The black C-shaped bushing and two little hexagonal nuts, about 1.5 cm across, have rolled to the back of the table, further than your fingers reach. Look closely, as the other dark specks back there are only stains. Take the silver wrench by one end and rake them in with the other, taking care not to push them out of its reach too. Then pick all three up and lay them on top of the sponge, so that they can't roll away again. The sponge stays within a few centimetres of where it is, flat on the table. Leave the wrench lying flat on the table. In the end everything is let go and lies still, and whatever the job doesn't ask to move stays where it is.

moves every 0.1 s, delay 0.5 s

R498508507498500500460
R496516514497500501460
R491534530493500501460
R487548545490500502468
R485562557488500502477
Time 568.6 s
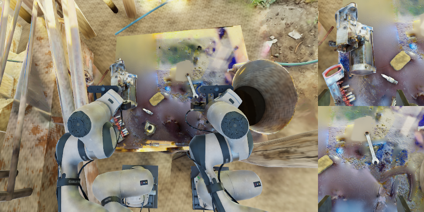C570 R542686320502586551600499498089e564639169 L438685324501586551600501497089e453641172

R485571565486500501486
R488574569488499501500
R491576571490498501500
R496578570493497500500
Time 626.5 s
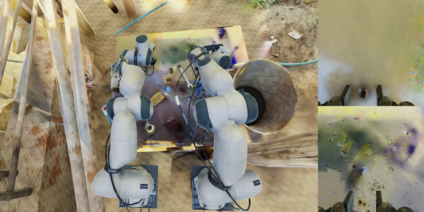C570 R567757429494579561600500510035e549647298 L463786436501599510597496526039e453684315

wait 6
L500500498500500500461
L500500498500500500461
L500500498500500500465
L499500498500500500475
L499500499500500500485
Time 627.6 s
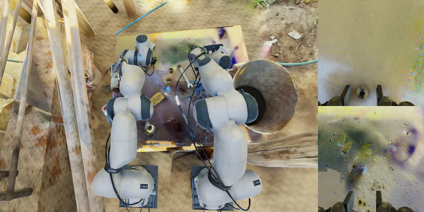C570 R567757429494579561600500510035e549647298 L463786436501599510597496526039e453685315

L499499499500500500487
L500499499500500501487
L500499499500500501487
hold
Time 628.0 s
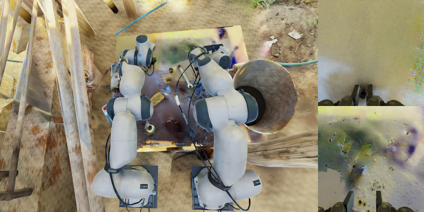C570 R567757429494579561600500510035e549647298 L463786436501599510597496526014e453685315

hold
hold
hold
L499489500
L500480500
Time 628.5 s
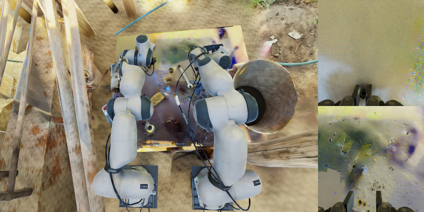C570 R567757429494579561600500510035e549647298 L463786436501599510597497526013e453684315

L502463494
L505450486
L511457468
L516468452
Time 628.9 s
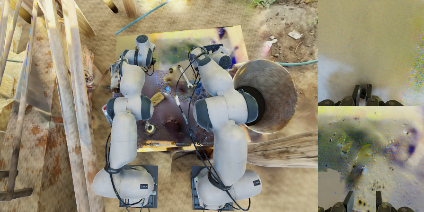C570 R567757429494579561600500510035e549647298 L463786436501600510597497526013e453683315

L522483433
L525493420
L527497407
L528501395497498500490
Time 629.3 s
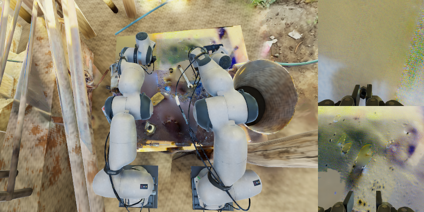C570 R567757429494579561600500510035e549647298 L464778435501599511597497525013e453676313

L528504388497498500490
L529504386497498501490
L528501395
L527495408
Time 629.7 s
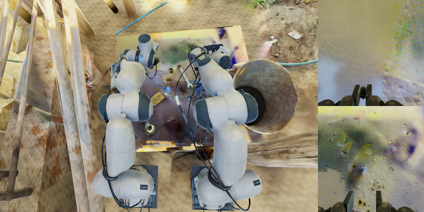C570 R567757429494579561600500510035e549647298 L470770423501599513597496524013e455656306

L521498436
L514504458
L508511482
L505517498
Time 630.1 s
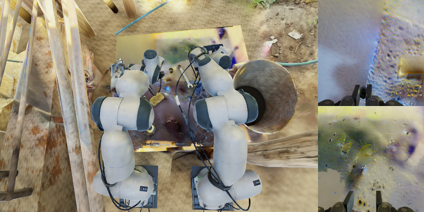C570 R567757429494579561600500510035e549647298 L479773394501600509597496526013e458639294

L505516508
L506513513
L508511516
L509509517
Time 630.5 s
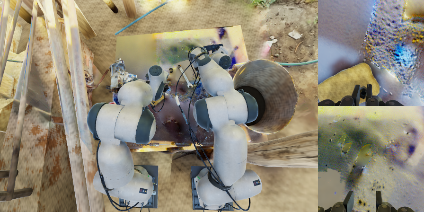C570 R567757429494579561600500510035e549647298 L484775371501600508596497526013e460630284

L510507517
L510505517
L510503518
L510503518
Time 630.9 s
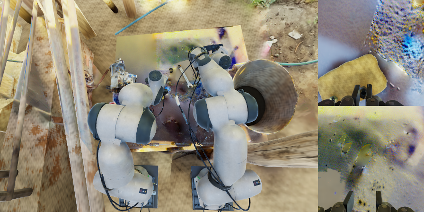C570 R567757429494579561600500510035e549647298 L483779367501600508596497527013e460630284

L509503518
L509503517
L507503514
L504502510
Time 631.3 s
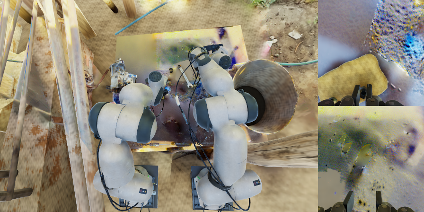C570 R567757429494579561600500510035e549647298 L483780367501600508596497527013e461631285

L501501506
L499499502
L498498499
L499498498
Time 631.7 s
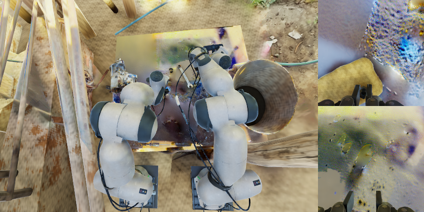C570 R567757429494579561600500510035e549647298 L485781370500600510596497526013e461632286

L499498497
L499498497
L499498497
L499498497
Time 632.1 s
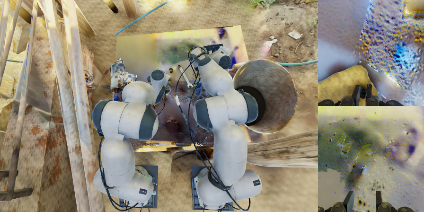C570 R567757429494579561600500510035e549647298 L486781372500599511596497526013e462633288

L499498497
L499498497
L499498497
L499498497500500500514
L499498497500500500514
L499498497500500500514
L499498497500500500505
L499498498
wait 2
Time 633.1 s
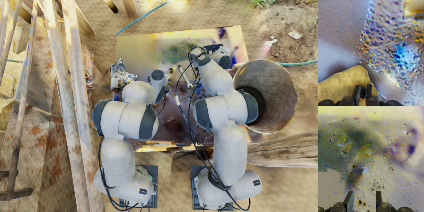C570 R567757429494579561600500510035e549647298 L486781372500599511596497526017e462633288

hold
hold
hold
hold
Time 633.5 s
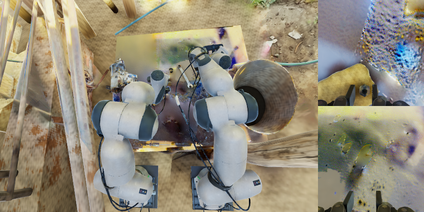C570 R567757429494579561600500510035e549647298 L485781372500599510596497526027e462633287

L500491501
L501482501
L503466508499504500530
L506453513499508500530
L512460530499518501527
L518472544498528501517
L523488556498534502507
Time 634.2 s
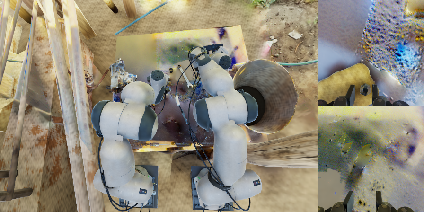C570 R567757429494579561600500510035e549647298 L485780372500599511596497527027e461632286

L526502565497537502500
L529512571497538503500
L530517575497539502500
L531519577497539502500
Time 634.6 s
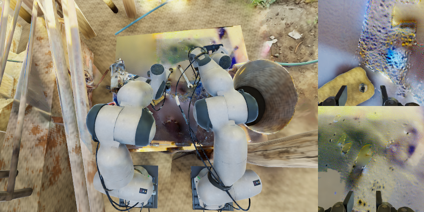C570 R567757429494579561600500510035e549647298 L486769376500599511598498517053e460629283

L531518577497538501500
L530517575497536501500
L529517572497535501500
L526522564498531501500
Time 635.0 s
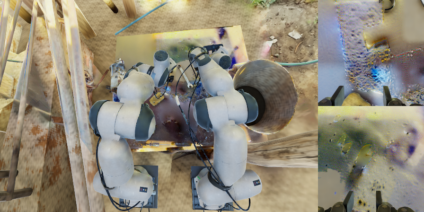C570 R567757429494579561600500510035e549647298 L492763391500599511598501482057e460634289

L523529558498528500500
L518537542498519499500
L514542529499512499500
L510536518499506499500
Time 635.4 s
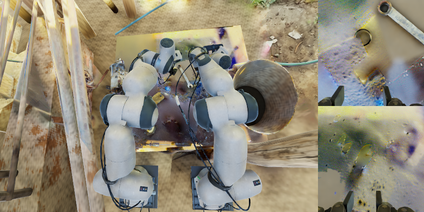C570 R567757429494579561600500510035e549647298 L499764409500600509585504447057e462649301

L508525511499504499500
L507514507499503499500
L506508505499503499500
L506506503499503499500
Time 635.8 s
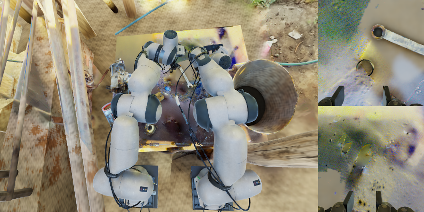C570 R567757429494579561600500510035e549647298 L504768423501600507569505428057e464666309

L506507502498503499500
L506507503
L505505505
L503501505
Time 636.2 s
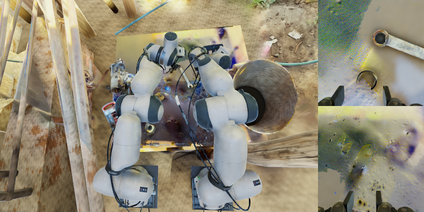C570 R567757429494579561600500510035e549647298 L505774426501600508568505426057e466674311

L501497504
L500495502
L500495500
L501497498
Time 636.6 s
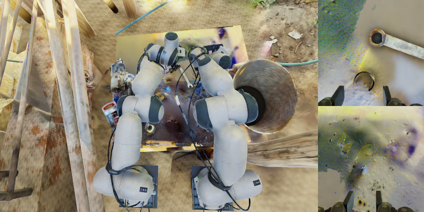C570 R567757429494579561600500510035e549647298 L506776425501600506566504425057e466677312

L501500497
L500500497
L500500497
L500500497
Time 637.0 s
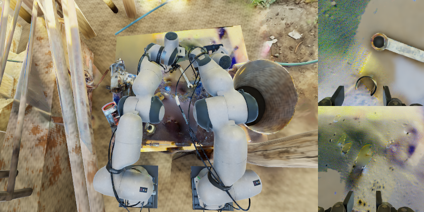C570 R567757429494579561600500510035e549647298 L506776427502600507565504424057e467679312

L499500497
L499500498
L499500498
L499500498
L499499498
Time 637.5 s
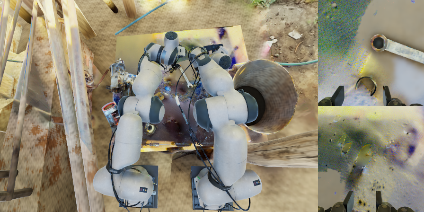C570 R567757429494579561600500510035e549647298 L507776427502600506566503425057e467679312

L499499499
L499498499
L499498500
L499498500
L499498500
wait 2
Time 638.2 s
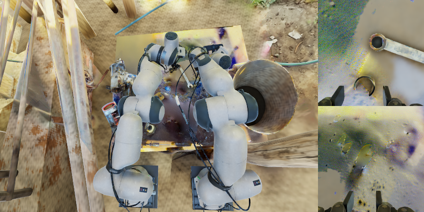C570 R567757429494579561600500510035e549647298 L507776426502600506566503425057e467679312

hold
hold
hold
hold
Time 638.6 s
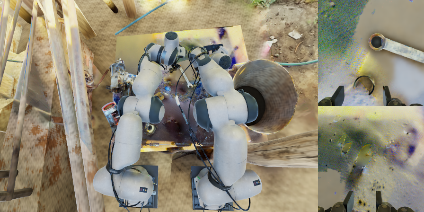C570 R567757429494579561600500510035e549647298 L507776426502600506565503424057e467679312

hold
L500503502501504500500
L501505502501508501500
L500510501501515501500
L500513501501520501500
L500520502501516501500
L500526503501510501500
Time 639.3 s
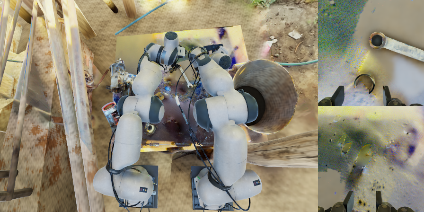C570 R567757429494579561600500510035e549647298 L506775426502600506565503424057e466678312

L501526504501505501500
L501523505502503501500
L501518507
L501513508
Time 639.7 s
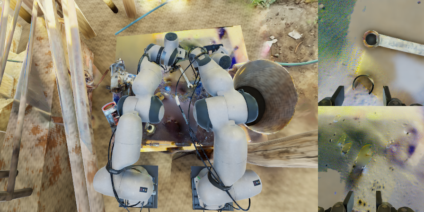C570 R567757429494579561600500510035e549647298 L506777425502600505555503416057e466678312

L500509507
L500507508
L500506508
L500506507
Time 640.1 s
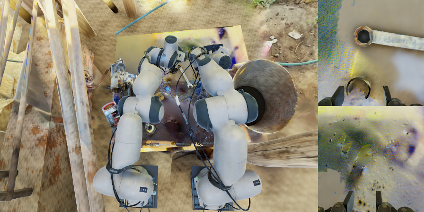C570 R567757429494579561600500510035e549647298 L506783424502600505550503413057e466680312

L500506507
L501505507
L503504506
L503502505
L503501503
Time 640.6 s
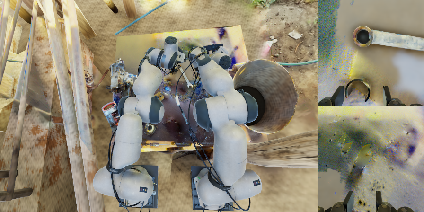C570 R567757429494579561600500510035e549647298 L506784424502600505550503413057e466681313

L502499501
L501499500
hold
L499499498
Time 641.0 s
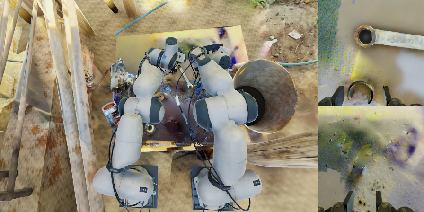C570 R567757429494579561600500510035e549647298 L506785425501600506549505413057e466683313

L499499497
L499500497
L499500497
L499500497
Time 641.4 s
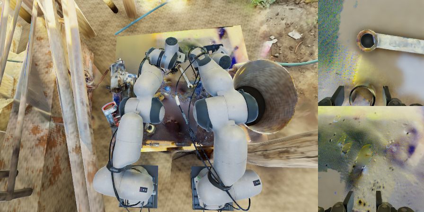C570 R567757429494579561600500510035e549647298 L507785427502600507549505413057e467685313

L499500497
L499499497
L499499498
L499499498
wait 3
L500499499499500500460
L500499499500500500460
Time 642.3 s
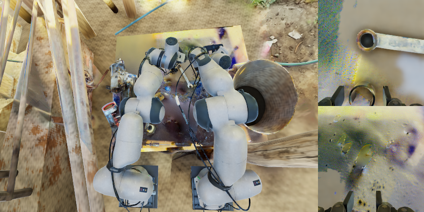C570 R567757429494579561600500510035e549647298 L507785426502600507549505413057e467685313

L500499500500500500460
L500498501500500499460
L500498500500500499465
L500498500500500499465
L500498500500500499465
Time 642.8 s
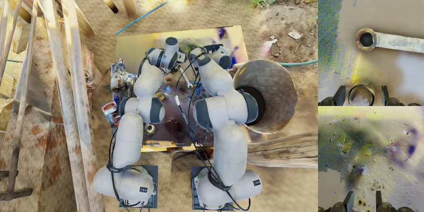C570 R567757429494579561600500510035e549647298 L506786426502600506549505413049e467685313

hold
hold
hold
hold
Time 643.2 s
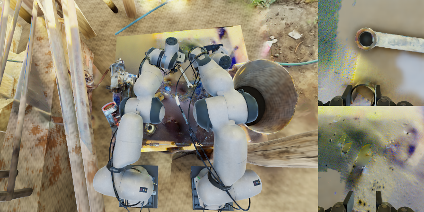C570 R567757429494579561600500510035e549647298 L506786426501600506549505413035e467685313

L501491499
L501481499
L498466492
L494453484
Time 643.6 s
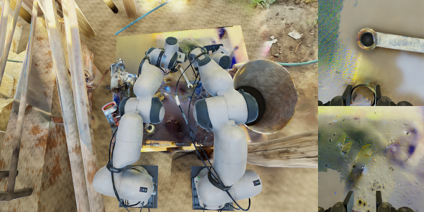C570 R567757429494579561600500510035e549647298 L506785426502600507549505413035e467684313

L485460468
L478471455
L471485441
L467495430
L463500417
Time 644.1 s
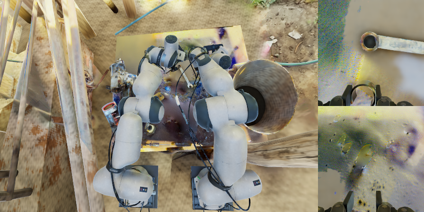C570 R567757429494579561600500510035e549647298 L507780427503600508549505413035e466680312

L460503406
L458506395
L457507388497499501490
L459508391
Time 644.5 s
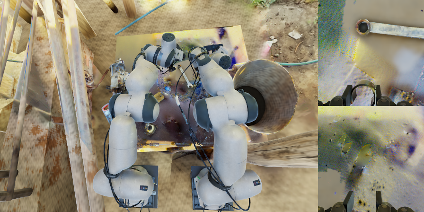C570 R567757429494579561600500510035e549647298 L502770419503600507548505412035e461662308

L461504401
L471505430
L481508455503500499490
L492512479504500499490
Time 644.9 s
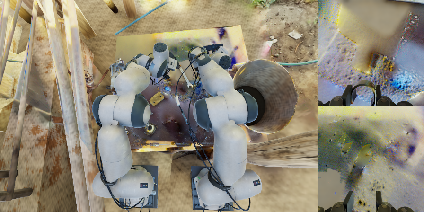C570 R567757429494579561600500510035e549647298 L490769400503600508548505412035e454644298

L498517495504501499490
L501516505503501499490
L502513511503501500490
L503511514503501500490
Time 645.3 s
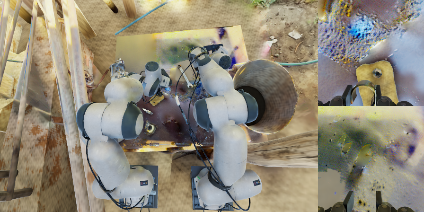C570 R567757429494579561600500510035e549647298 L479774372501600503549502413035e450631287

L503510515504501500490
L504508516504501500490
L503507516504501500490
L503505515503501500490
